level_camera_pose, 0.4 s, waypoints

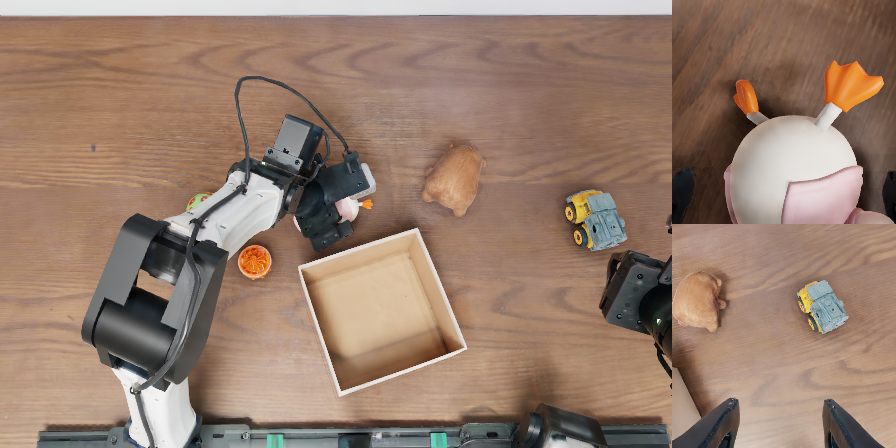R 327 591 159, 12 76 64, 96 7 -27, 42. L 6 857 331, 46 87 18, 38 0 -93, 91. Camera 879, 1 94 33, 100 -1 0
R582648290512576564596507473042 L502714333546587518538500407091

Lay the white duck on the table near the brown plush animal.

R582648290512576564596507473040 L501716332545587518540499408012
